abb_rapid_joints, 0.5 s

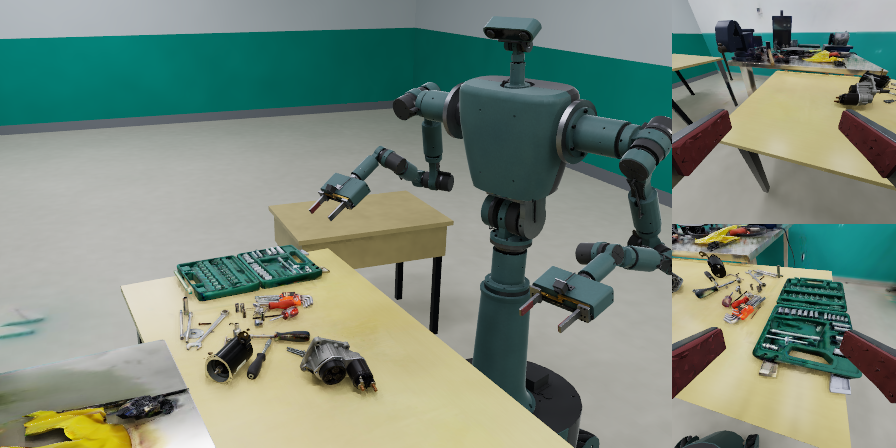R joints 81 -85 71 132 -20 -62 -157, 439 -420 177, 85 -1 -53, -3 -100 -3, 86. L joints -62 -92 107 -139 29 33 -18, 515 417 180, 96 -1 -26, -1 -100 0, 86. Base. Camera 1679 1123 862, -60 -72 -34, -77 64 0
T_ROB_R: MoveAbsJ [81.4,-85.0,70.7,132.0,-19.7,-61.9,-157.2], vmax, fine, tool0;
T_ROB_R: g_MoveTo 86.0;
T_ROB_L: MoveAbsJ [-61.9,-91.7,107.2,-138.9,29.0,33.0,-17.6], vmax, fine, tool0;
T_ROB_L: g_MoveTo 86.0;
Set_base [0.0,0.0,0.0];

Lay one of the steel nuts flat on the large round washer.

Set_base [25.8,3.2,2.4];
